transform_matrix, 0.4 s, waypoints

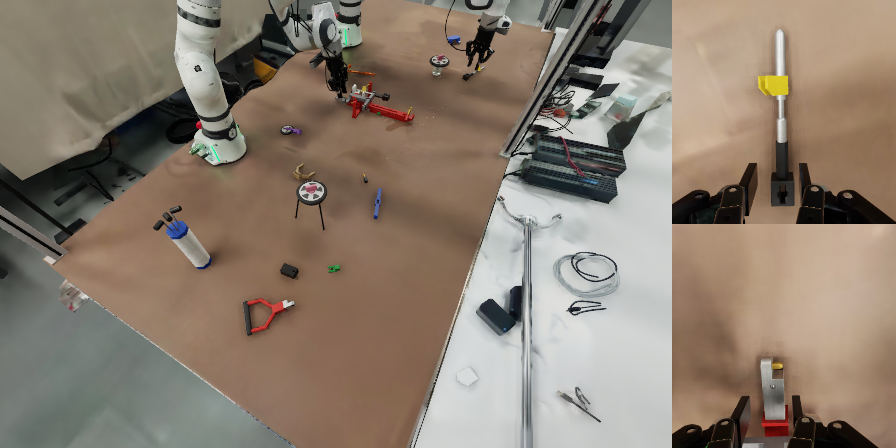R 238 -4 44, 25 0 -97, -3 100 -1, 39. L 700 480 59, -2 -5 -100, 94 -34 0, 37. Camera 855 -1124 852, -29 49 -82, 87 49 -2
right matrix: -0.966 -0.032 0.255 0.238 -0.034 0.999 -0.001 -0.004 -0.255 -0.010 -0.967 0.044; gripper: 0.039
left matrix: 0.338 0.941 -0.017 0.700 0.940 -0.339 -0.050 0.480 -0.053 0.001 -0.999 0.059; gripper: 0.037

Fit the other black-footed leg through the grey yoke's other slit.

right matrix: -0.966 -0.033 0.257 0.245 -0.034 0.999 0.001 -0.003 -0.256 -0.008 -0.967 0.021
left matrix: 0.337 0.941 -0.034 0.703 0.940 -0.339 -0.046 0.478 -0.055 -0.017 -0.998 0.016
